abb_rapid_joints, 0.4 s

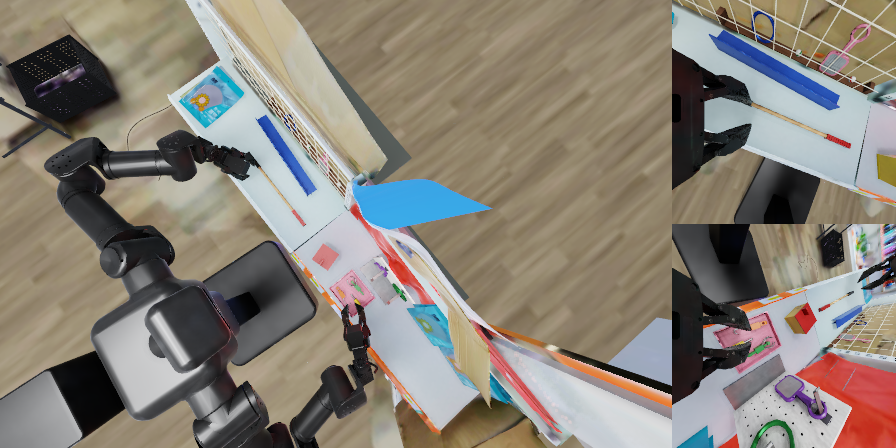R joints 14 -41 -8 -128 5 38 71, 367 -240 83, 27 59 -76, 93 -36 5, 25. L joints 65 71 52 -132 15 47 -49, 322 426 85, 26 -15 -96, -86 -48 -16, 41. Camera 418 -52 1194, 6 10 -99, 84 -55 0
T_ROB_R: MoveAbsJ [14.2,-41.5,-7.9,-127.6,4.9,37.6,70.6], vmax, fine, tool0;
T_ROB_R: g_MoveTo 25.2;
T_ROB_L: MoveAbsJ [65.1,71.0,52.1,-132.4,15.0,47.2,-49.2], vmax, fine, tool0;
T_ROB_L: g_MoveTo 40.6;

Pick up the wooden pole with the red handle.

T_ROB_R: MoveAbsJ [8.0,-44.9,-0.3,-122.8,5.6,32.8,73.6], vmax, fine, tool0;
T_ROB_R: g_MoveTo 25.1;
T_ROB_L: MoveAbsJ [67.2,78.2,51.4,-127.1,10.9,44.0,-53.2], vmax, fine, tool0;
T_ROB_L: g_MoveTo 40.2;
